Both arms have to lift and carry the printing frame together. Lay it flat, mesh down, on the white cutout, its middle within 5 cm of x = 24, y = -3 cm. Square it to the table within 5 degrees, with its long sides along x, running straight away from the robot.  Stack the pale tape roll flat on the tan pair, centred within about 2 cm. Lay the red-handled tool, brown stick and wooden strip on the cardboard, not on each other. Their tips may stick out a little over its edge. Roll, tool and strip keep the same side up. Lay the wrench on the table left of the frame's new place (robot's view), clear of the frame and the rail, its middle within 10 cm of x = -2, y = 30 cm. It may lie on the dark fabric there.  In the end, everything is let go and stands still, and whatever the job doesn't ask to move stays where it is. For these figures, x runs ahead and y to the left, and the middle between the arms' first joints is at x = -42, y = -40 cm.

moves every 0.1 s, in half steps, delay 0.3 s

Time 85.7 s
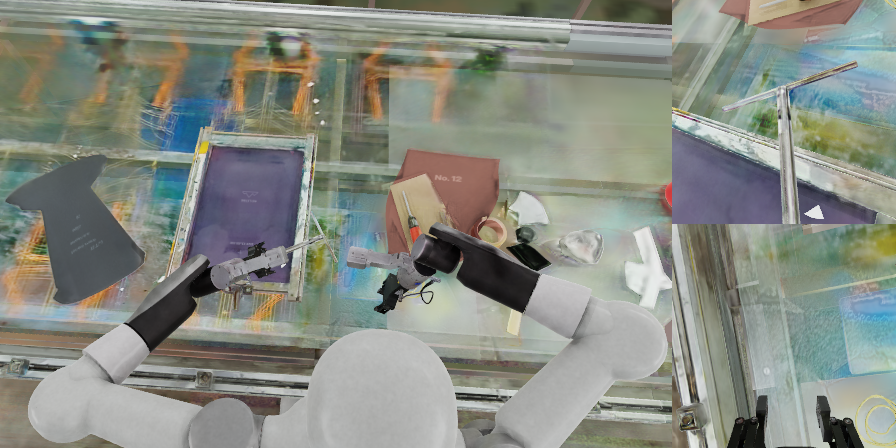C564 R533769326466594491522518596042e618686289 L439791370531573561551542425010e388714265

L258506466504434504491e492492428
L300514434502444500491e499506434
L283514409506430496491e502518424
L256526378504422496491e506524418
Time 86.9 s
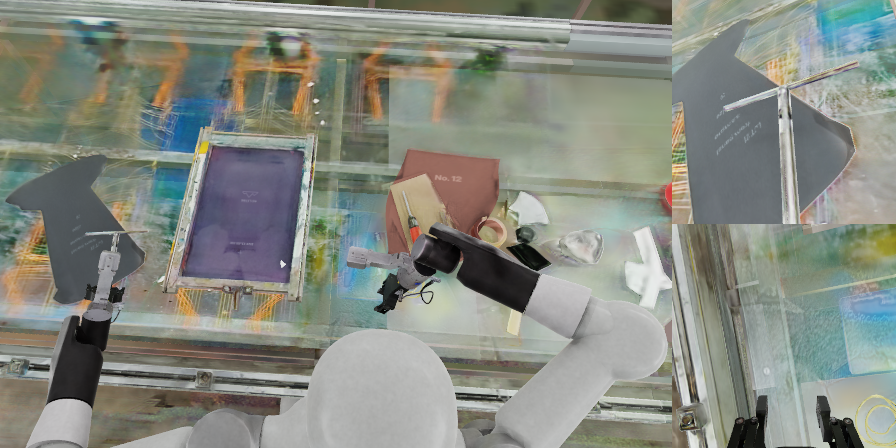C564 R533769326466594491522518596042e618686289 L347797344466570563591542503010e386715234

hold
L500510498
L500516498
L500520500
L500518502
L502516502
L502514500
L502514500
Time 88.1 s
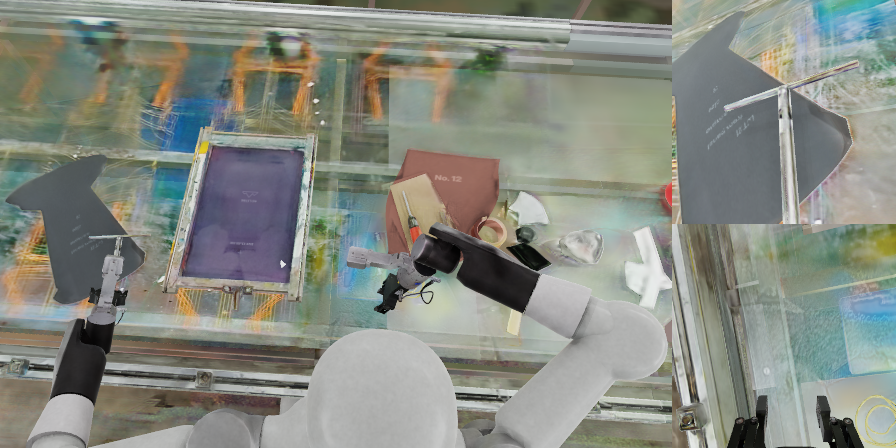C564 R533769326466594491522518596042e618686289 L347802344466569563591542503010e386714237

L500510500
L502512498
L500510498
L500510500
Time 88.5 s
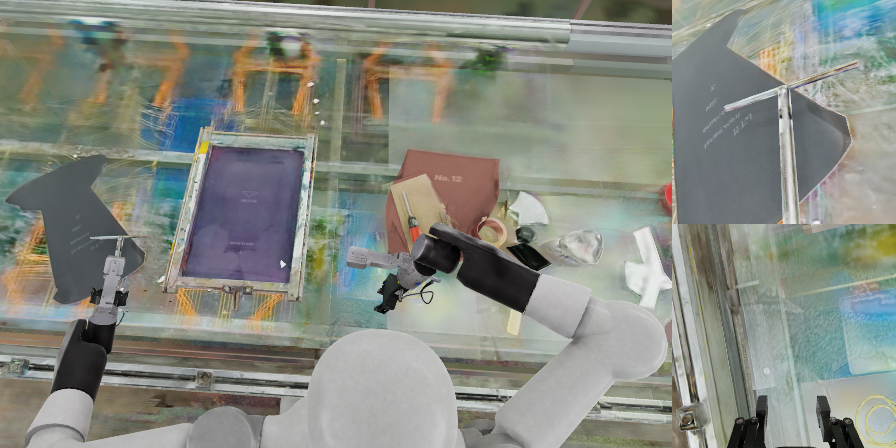C564 R533769326466594491522518596042e618686289 L347804344466569563591542503010e386713240

L500510500
L502512498
L500512498
L500510498e499490516
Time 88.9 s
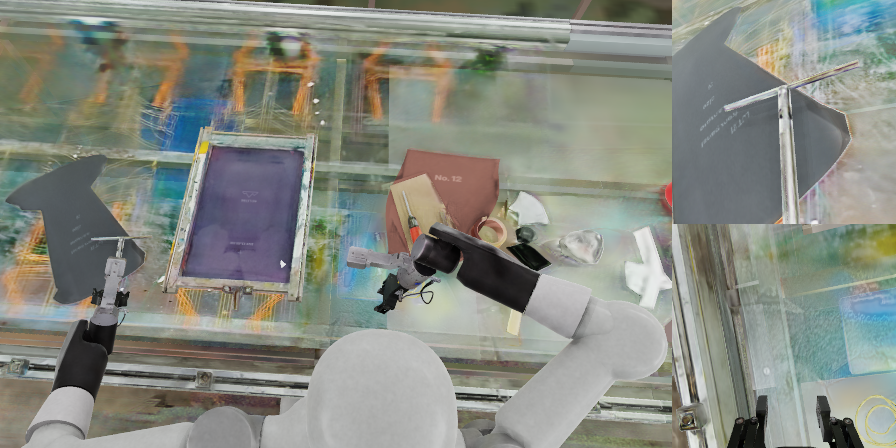C564 R533769326466594491522518596042e618686289 L347806344466569563591542503010e385712241

L500508500e499490514
L502508498
L500504498
hold
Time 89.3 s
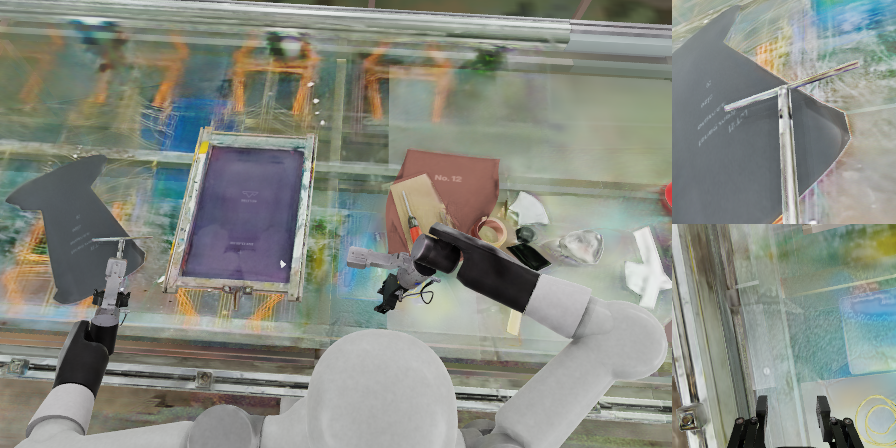C564 R533769326466594491522518596042e618686289 L347807344466569564591542503010e385712243

hold
L502490498500500500522
L500478498500500500522
L500470500500500500518
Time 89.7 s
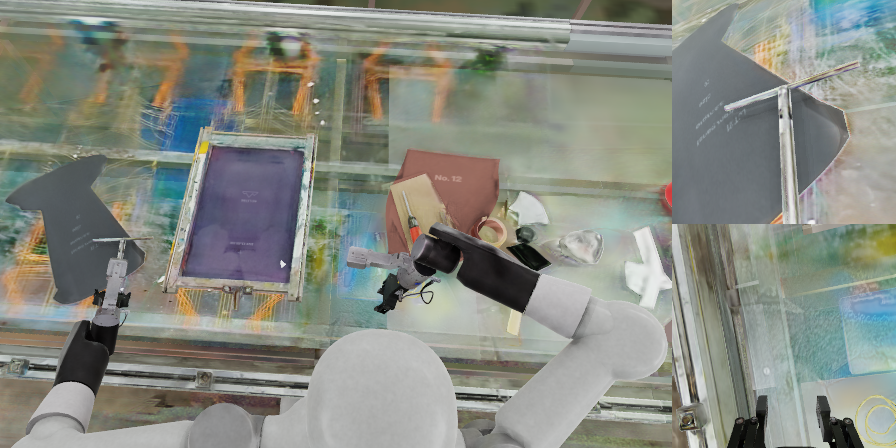C564 R533769326466594491522518596042e618686289 L347808344466569563591542503010e385711243

L500470500
L502476500
L502476498
L502474498
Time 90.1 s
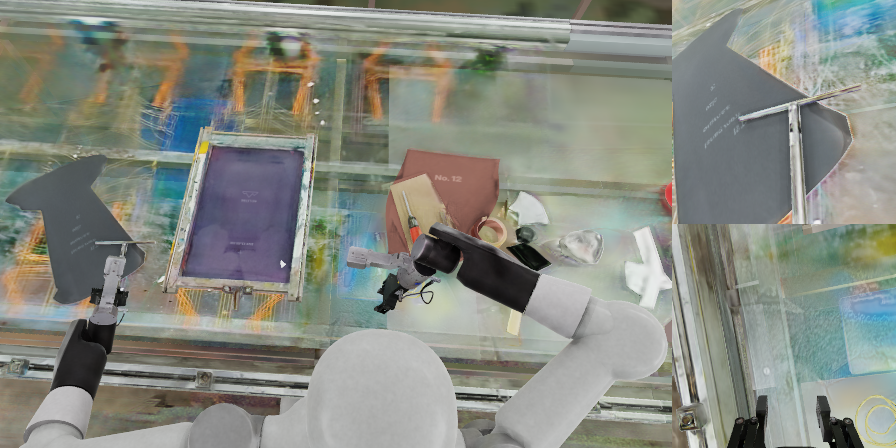C564 R533769326466594491522518596042e618686289 L347803344466569563590543502031e386711241

L502470500
L502470500
L502476498
L502488498
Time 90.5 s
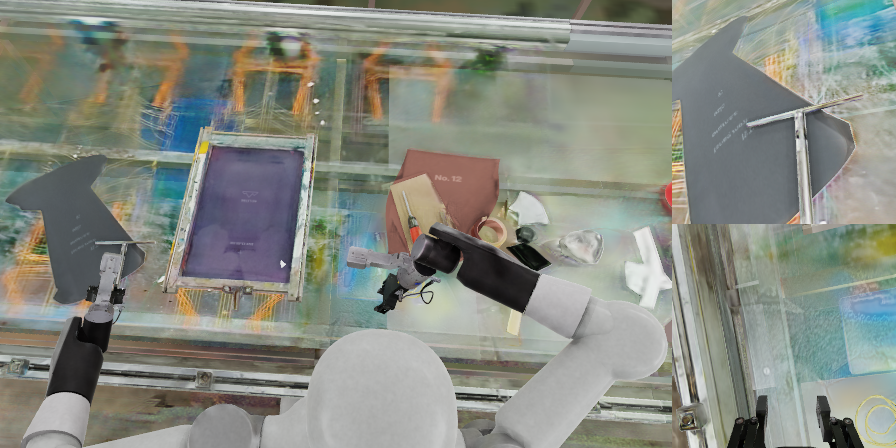C564 R533769326466594491522518596042e618686289 L347797344466569563590543502031e386711237

hold
hold
hold
hold
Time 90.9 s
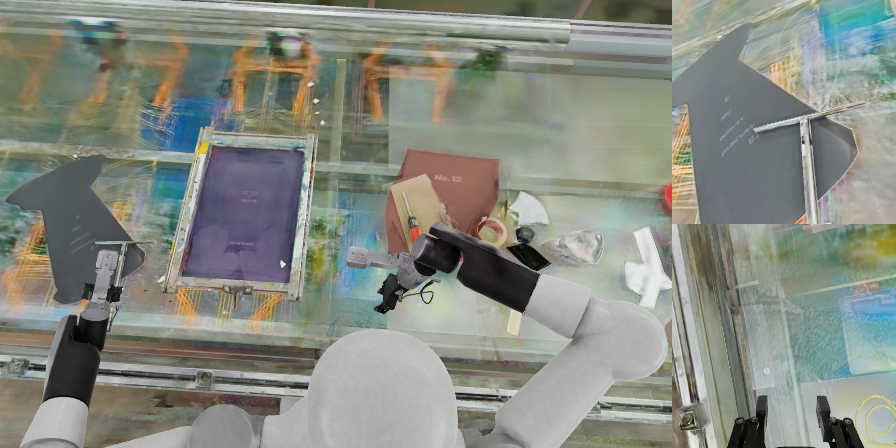C564 R533769326466594491522518596042e618686289 L347794344466569564590543503031e386711235

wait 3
R500502504502502500500e504502498
R505502514504508504500e512508493
R513504527504516508500e523516485
R526508543509524512500e535524476
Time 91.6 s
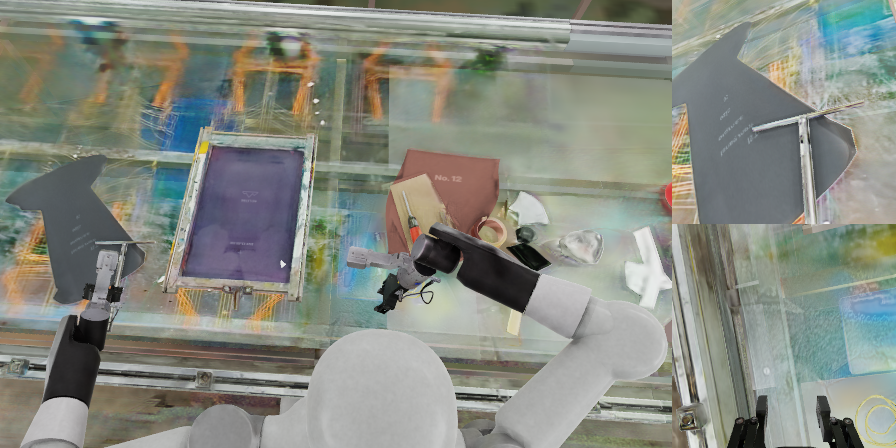C564 R533770327466594491523517596042e618687289 L347794344466569563591542502031e386711235

R539512556511532513500e542530468
R553516561511540515500e550536457
R571520569511548515500e552542449
R594524569511554513500e553546439
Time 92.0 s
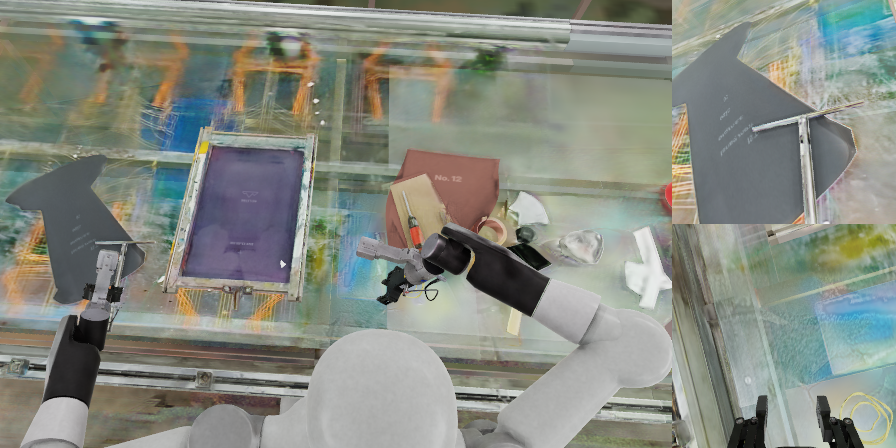C564 R536770334460592502534513593042e623690286 L347794344466570563591542502031e386711235

R613530564511560511500e553548431
R635536555508566510500e548548424
R654544540506570506500e544548418
R669552520504572502500e538544412
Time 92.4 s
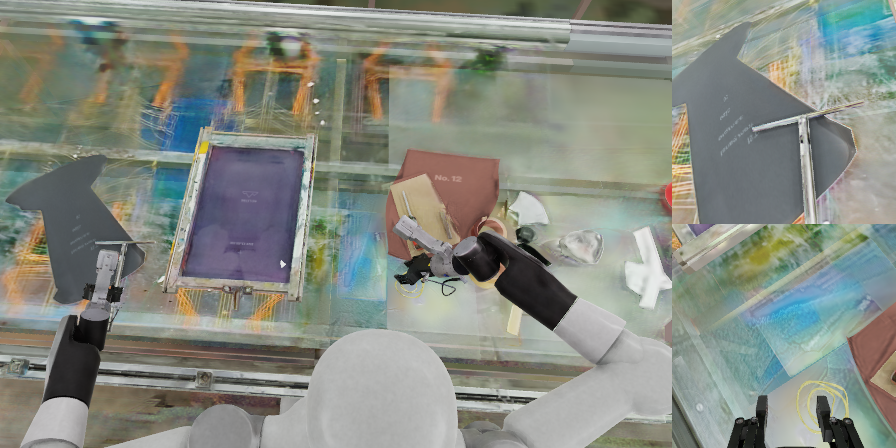C564 R552774349456586526563510577042e632698275 L347794344466570563591542502031e386711235

R676558495500570500500e530542410
R679560473496570498500e522538411
R674560451492568496500e516532413
R661558434490562495500e508526418
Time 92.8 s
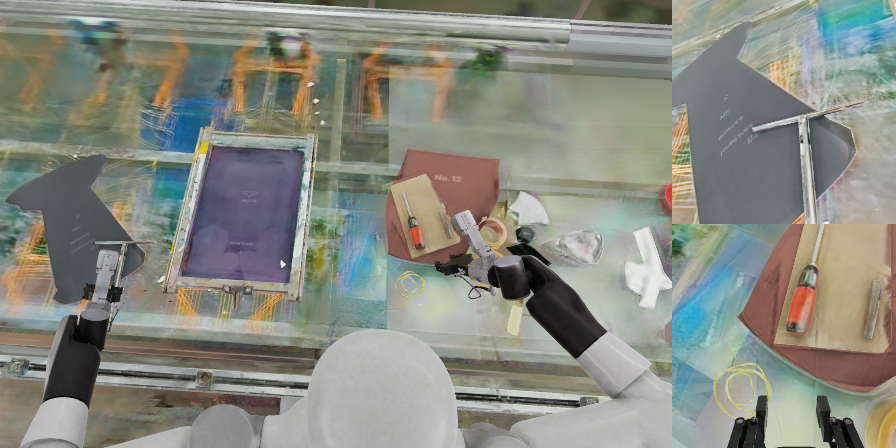C564 R584782357473583549592508537042e641707259 L347794344466570563591542502031e386711235

R644554423488556495500e504520426
R622550416488550495500e499516434
R596540425490540495500e497514446
R565526441492528496500e496510460
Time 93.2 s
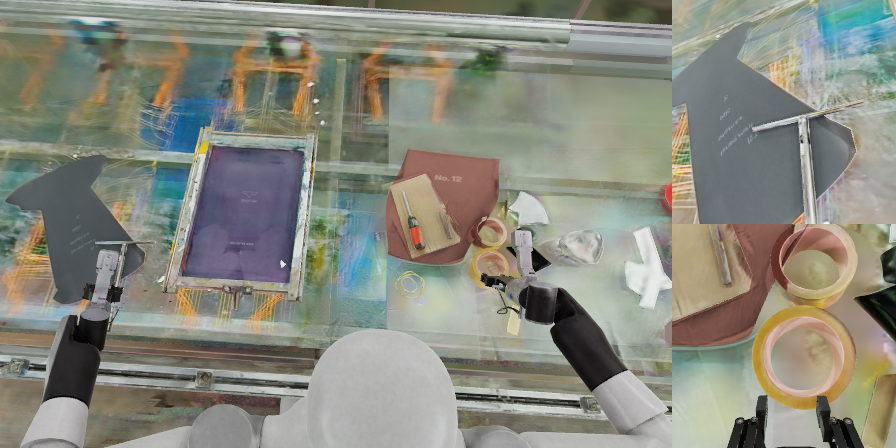C564 R618793348500586551599505491042e643713243 L347794344466570563591542502031e386711235

R536512466496518498500e497506476
R513506485498508500500e500502490
R502502496
hold
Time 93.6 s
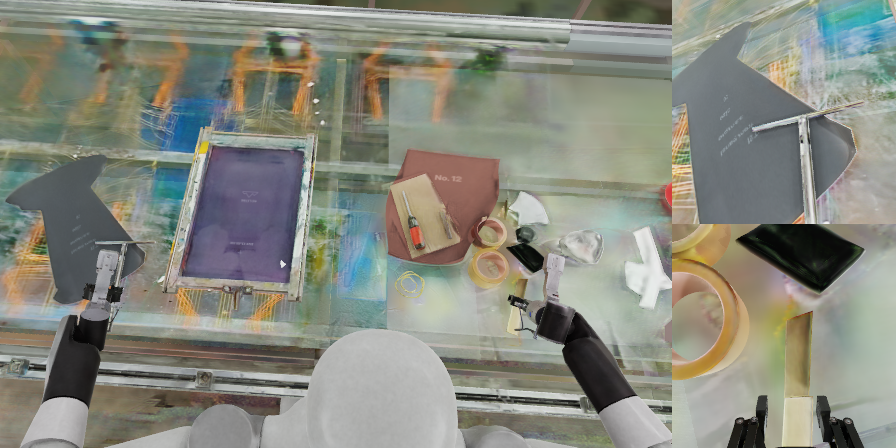C564 R636800335516589543594500466042e643715233 L347794344466570563591542502031e386711235

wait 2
R500508498500500500506
R500516500500500500506
R500522498
R498520498
